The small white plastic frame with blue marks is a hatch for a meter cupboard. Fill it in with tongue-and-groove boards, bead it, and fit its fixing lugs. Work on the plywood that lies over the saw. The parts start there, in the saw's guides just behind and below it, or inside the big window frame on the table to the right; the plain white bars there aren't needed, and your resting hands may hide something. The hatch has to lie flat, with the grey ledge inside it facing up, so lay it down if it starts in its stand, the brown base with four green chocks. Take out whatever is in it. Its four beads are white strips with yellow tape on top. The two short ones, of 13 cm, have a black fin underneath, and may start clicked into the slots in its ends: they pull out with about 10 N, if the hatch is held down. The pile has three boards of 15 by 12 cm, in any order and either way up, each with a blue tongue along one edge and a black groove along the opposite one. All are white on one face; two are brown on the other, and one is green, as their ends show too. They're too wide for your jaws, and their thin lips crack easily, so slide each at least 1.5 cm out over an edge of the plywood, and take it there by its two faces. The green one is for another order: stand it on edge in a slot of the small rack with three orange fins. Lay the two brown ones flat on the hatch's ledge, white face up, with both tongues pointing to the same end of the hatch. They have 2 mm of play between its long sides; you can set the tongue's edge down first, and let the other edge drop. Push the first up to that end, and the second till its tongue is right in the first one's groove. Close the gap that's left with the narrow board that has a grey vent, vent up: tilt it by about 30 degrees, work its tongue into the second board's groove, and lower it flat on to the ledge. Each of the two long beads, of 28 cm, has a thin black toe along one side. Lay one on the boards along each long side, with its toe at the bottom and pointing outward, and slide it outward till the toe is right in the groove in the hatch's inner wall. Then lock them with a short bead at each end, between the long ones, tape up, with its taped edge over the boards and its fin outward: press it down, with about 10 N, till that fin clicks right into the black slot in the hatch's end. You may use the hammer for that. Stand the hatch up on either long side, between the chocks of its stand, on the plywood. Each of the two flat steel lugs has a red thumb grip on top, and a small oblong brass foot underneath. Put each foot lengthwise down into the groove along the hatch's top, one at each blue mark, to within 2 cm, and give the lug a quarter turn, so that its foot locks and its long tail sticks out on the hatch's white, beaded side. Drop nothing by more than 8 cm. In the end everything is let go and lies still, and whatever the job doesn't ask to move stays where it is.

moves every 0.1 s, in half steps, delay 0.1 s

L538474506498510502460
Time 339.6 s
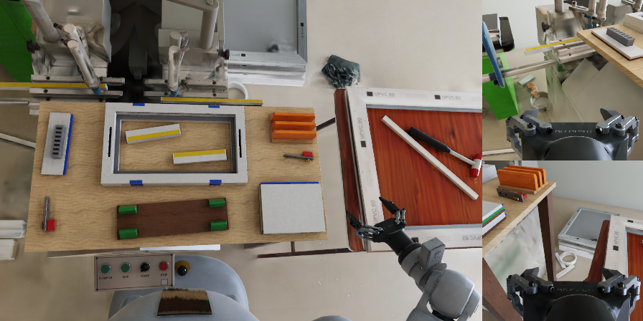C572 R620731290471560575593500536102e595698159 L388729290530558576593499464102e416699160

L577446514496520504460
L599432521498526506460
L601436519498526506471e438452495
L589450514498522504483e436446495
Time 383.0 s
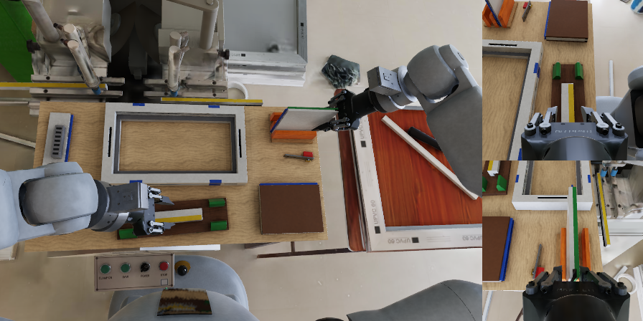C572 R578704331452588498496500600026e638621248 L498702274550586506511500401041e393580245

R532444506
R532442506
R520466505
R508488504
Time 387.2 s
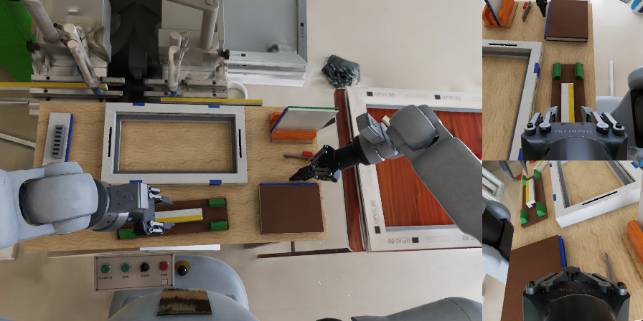C572 R566715298432570479508536593000e643629236 L498702274550586506511500401041e393580245

R500498466
R500498466
R498500466
R498500464
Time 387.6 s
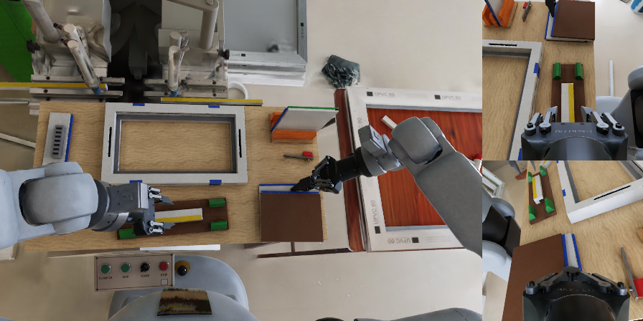C572 R567715292432570479509536593000e645631229 L498702274550586506511500401041e393580245

R498498464
R498458490
R497418518
R497438524
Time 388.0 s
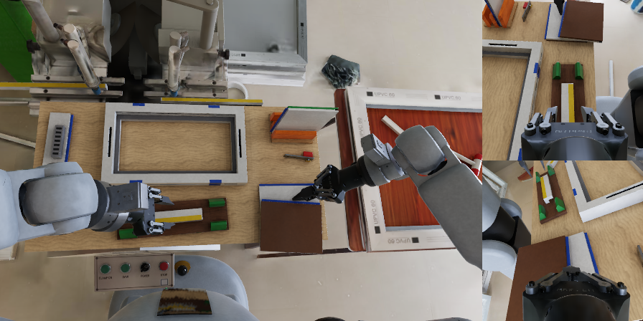C572 R567713286432570478509538592000e646634223 L498702274550586506511500401041e393580245

R501480514
hold
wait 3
R500488490496512510526
R499476482493526518526
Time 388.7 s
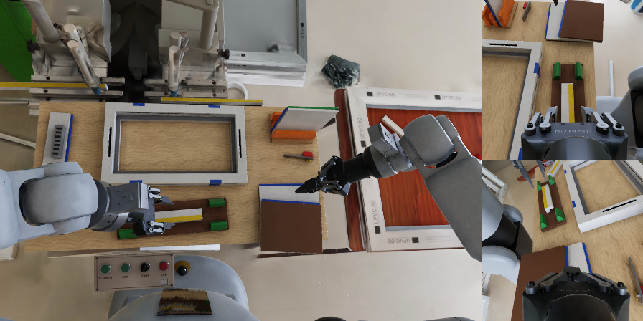C572 R567705289432570479508536593000e646633223 L498702274550586506511500401041e393580245

R499478478493532522521
R497482476493532524506
R497486478493532524500
R497490478495532522500
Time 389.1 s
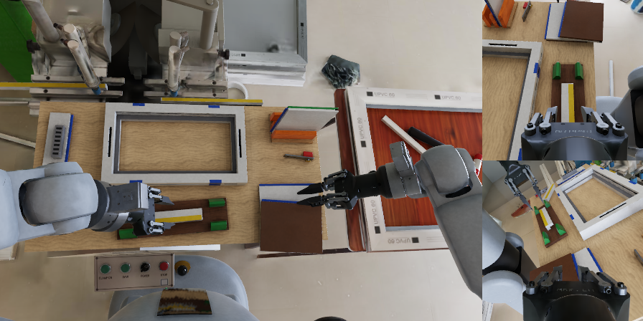C572 R567702285419558490521544587026e647644206 L498702274550586506511500401041e393580245

R497492478495532522500
R497494476493530524500e474516413
R497496476493530522500e474494417
R501502474491530520500
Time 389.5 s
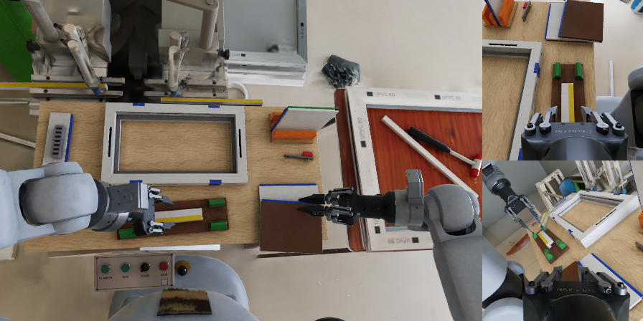C572 R566699281410542510533553578026e641654185 L498702274550586506511500401041e393580245

R499498474491532522500
R499500474491532522500e460490418
R497500474491532522500e460472426
R499502472491530520500
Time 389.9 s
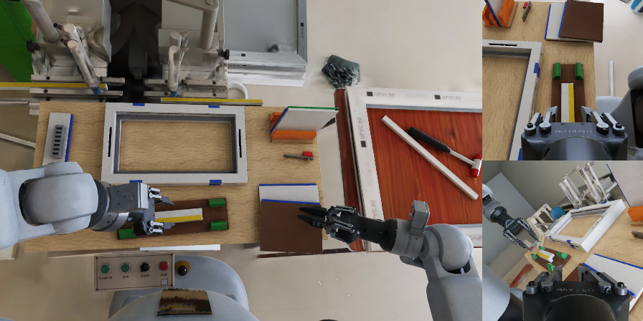C572 R567699277409528529541564566026e633654169 L498702274550586506511500401041e393580245

R499500472491530522500
R499500474491532522500
R499500476491532522500e451468438
R497498476493532522500e453462446
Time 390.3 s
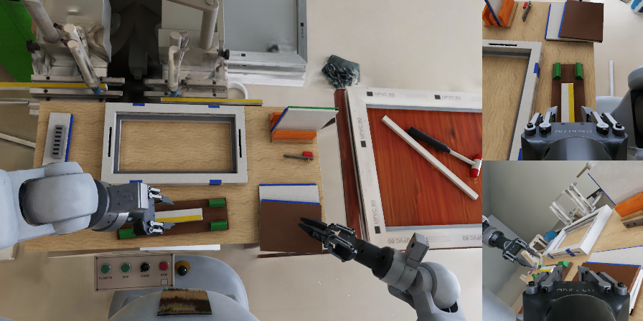C572 R567699272414516549543574552026e622652154 L498702274550586506511500401041e393580245

R497504472489530523500
R497500474491532524500
R497500476491532522500
R499500476491532522500
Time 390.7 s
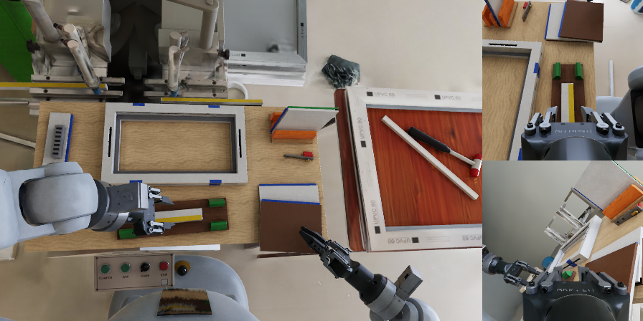C572 R567699267426506566541583538026e610646143 L498702274550586506511500401041e393580245

R499498476493532522500
R499500476491532524500
R499500476491532524500e438470469
R499502478493532522500e439468473
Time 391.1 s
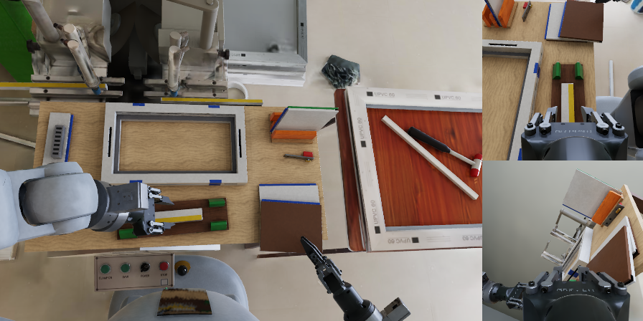C572 R568699263440500580534590525026e597643135 L498702274550586506511500401041e393580245

R497506476491530522500
R499508476491532524500
R501510478491532524500
R501514478491532522500e466470492
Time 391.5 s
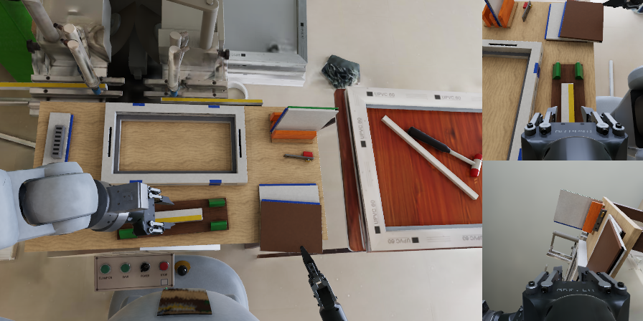C572 R568700258460497592524596514026e584637130 L498702274550586506511500401041e393580245

R501524478493532522500e486476499
R497534476491530524500
R497538480493524518500
R499534488496516510500e516512503
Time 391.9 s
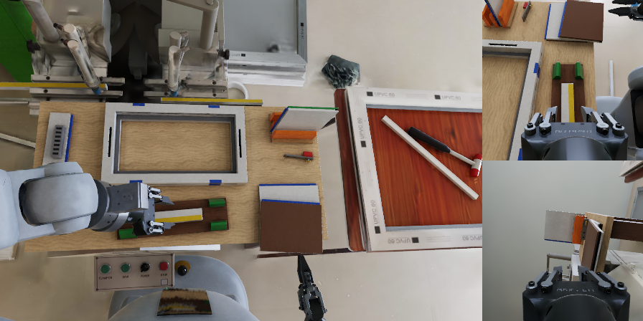C572 R569705253484498599508600504026e578634128 L498702274550586506511500401041e393580245

R502530492496510508500e540514508
R494526494496504508500
R498520496498506504500
R500516496500506504500e518510505
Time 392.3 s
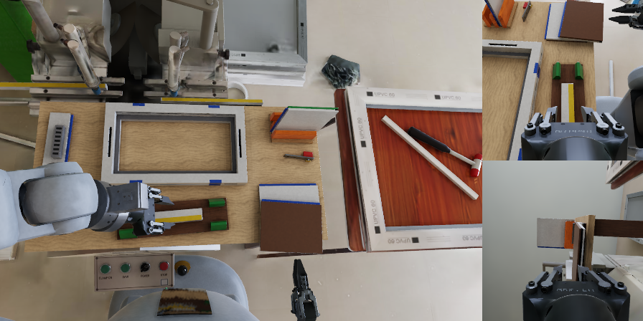C572 R569711252491499600503600501026e581636129 L498702274550586506511500401041e393580245

R500512496e526508507
R496512498498502502500
R500510498498504502500
R500510498498504504500
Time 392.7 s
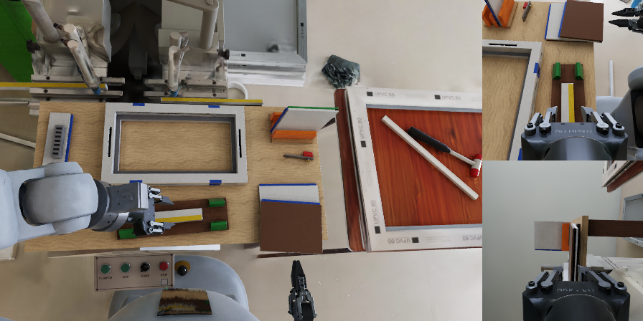C572 R569713251494499600501600501026e583638129 L498702274550586506511500401041e393580245

R500510498e510506504
R500506498e512504503
hold
hold
